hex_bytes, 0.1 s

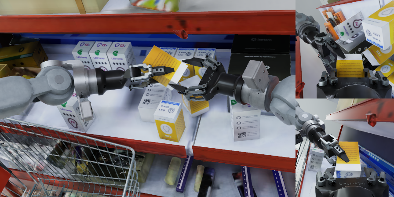R -25 514 626, -77 12 62, 57 -31 76, 73. L -44 521 637, 96 22 20, -29 80 52, 54. Camera 705, -14 68 72, 98 20 0

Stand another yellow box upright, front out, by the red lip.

7FF7FC8248008008004668137F0812800800800835
